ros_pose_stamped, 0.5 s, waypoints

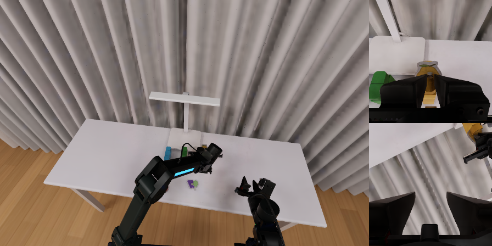R 258 -249 230, 96 2 -29, 11 90 41, 47. L 456 -66 149, 76 -4 -64, -4 -100 1, 10. Camera -80 12 983, 65 4 -76, 7 -100 1
right_pose: {position: {x: 0.2582, y: -0.2494, z: 0.2296}, orientation: {x: 0.170, y: 0.785, z: 0.138, w: 0.579}}
right_gripper: {position: 0.0475}
left_pose: {position: {x: 0.4563, y: -0.0657, z: 0.1488}, orientation: {x: 0.906, y: -0.017, z: 0.422, w: 0.012}}
left_gripper: {position: 0.0099}

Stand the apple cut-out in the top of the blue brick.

right_gripper: {position: 0.0479}
left_pose: {position: {x: 0.4543, y: -0.0656, z: 0.1497}, orientation: {x: 0.907, y: -0.018, z: 0.421, w: 0.011}}
left_gripper: {position: 0.0229}
